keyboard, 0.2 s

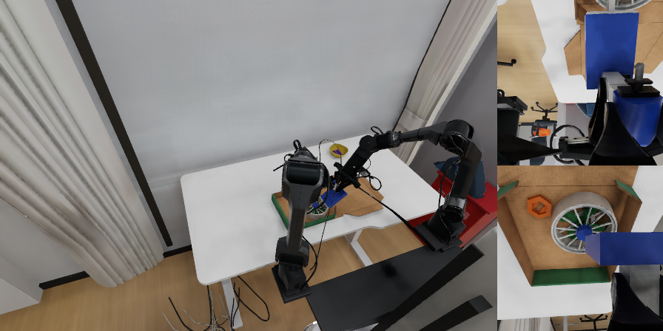R 362 797 704, -42 88 -21, 34 -6 -94, 22. L 315 746 692, 61 77 20, -32 0 95, 34. Camera 961, 0 69 73, 100 1 0

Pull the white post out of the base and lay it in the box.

R> f1 w1 x13 L> a6 r7 s1 x14
